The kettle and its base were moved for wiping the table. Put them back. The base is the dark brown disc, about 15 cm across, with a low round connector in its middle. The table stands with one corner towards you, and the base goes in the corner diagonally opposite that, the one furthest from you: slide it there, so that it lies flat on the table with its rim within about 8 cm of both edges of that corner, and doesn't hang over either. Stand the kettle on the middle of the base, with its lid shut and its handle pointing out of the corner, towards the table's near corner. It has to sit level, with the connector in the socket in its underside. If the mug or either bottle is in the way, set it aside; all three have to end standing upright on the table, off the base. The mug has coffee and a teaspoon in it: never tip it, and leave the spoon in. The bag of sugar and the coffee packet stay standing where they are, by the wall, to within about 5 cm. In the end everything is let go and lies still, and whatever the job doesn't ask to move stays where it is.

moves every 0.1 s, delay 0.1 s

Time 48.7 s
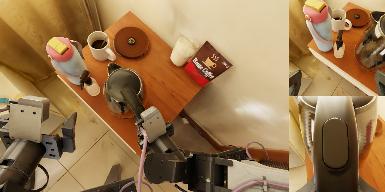C575 R510628268454548575585498553026 L459604266513563577599498484089

R499502500
R499502499
R499502499
R499502499
R500502500
R500502500
R499502499
R499502499
R500501505
R502500511
R505498523499501500490
R508497533500502500490
R512494545500504501490
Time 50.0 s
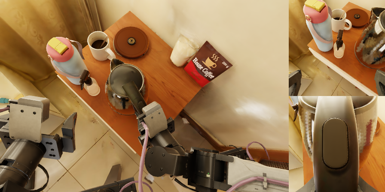C575 R511628273457549576586498550026 L459604266513563577599498484089

R514492552500505501490
R514492558500506502490
R513492562501507502490
R505494562501508502490
R499495561500508503490
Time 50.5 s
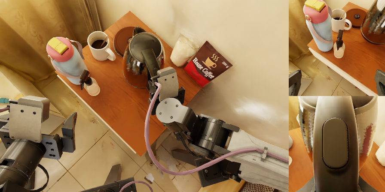C575 R522626297472549583594498533026 L459604266513563577599498484089

R486497556500507503490
R478498551500507504490
R468500545501506503490
R465501542501506503490
R467501535501505503490
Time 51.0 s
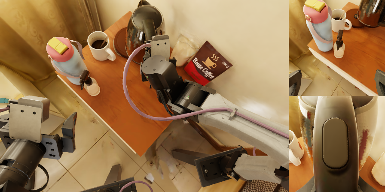C575 R517628321486549586598497518026 L459604266513563577599498484089

R472501530501504503490
R481505521500503502490
R487510517500502502490
R495515510499501500490
R500517507
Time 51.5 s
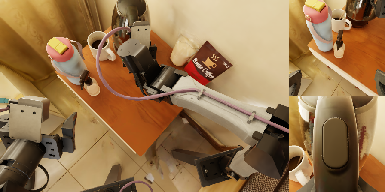C575 R506630331487547587599501515026 L459604266513563577599498484089

R501510505
R501502504
R500498503
R500498503
R500498502
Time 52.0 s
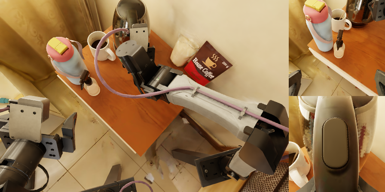C575 R506634332488549586599499514026 L459604266513563577599498484089

R501499502
hold
R501502499
R501503498
R500503497
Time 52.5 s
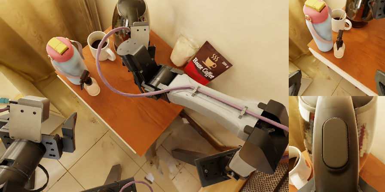C575 R506633334488547587599501513026 L459604266513563577599498484089

R500502498
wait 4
R498501500
R498504500501499501490
R498508500
R499511500
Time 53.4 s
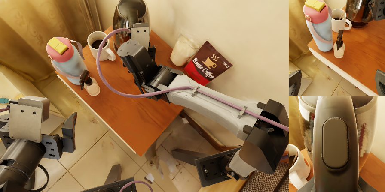C575 R506634333488547587599501513026 L459604266513563577599498484089

R499513500500499500490
R499513501499500499490
R498510501
R497508502
R498508502
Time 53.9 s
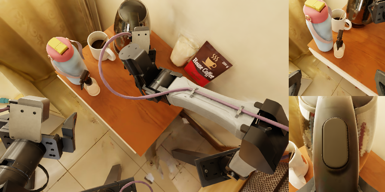C575 R507637333488548587599500513026 L459604266513563577599498484089

R498508502
R498508502
R498508502
R498506501
R498505501
R499505500
R500504500
R500504500
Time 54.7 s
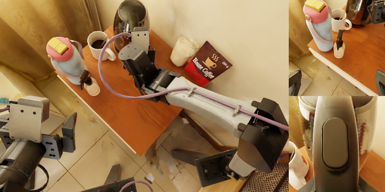C575 R507638333488547587599501513026 L459604266513563577599498484089

R500504500
R500504500
R500504499
R501504499
R501504499
